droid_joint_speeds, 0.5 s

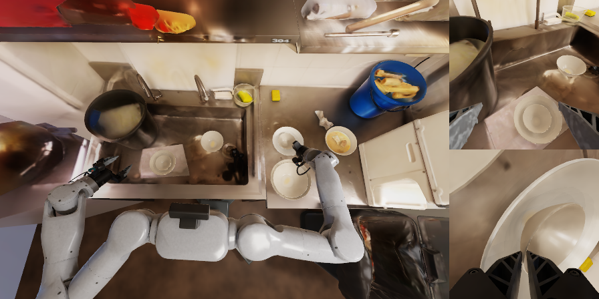R joints 15 7 -30 -93 -37 -35 23, 421 -464 207, 58 19 -80, 51 68 53, 3. L joints -2 54 6 -127 -62 23 -46, 254 393 332, 74 -33 -58, -41 -91 0, 83. Camera 89 -96 1140, 30 2 -95, 6 -100 0

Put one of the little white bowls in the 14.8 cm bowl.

[0.03, 0.02, 0.05, -0.02, 0.04, -0.05, 0.09, 1.00, 0.00, 0.00, 0.00, 0.00, 0.00, 0.00, 0.00, 0.00]
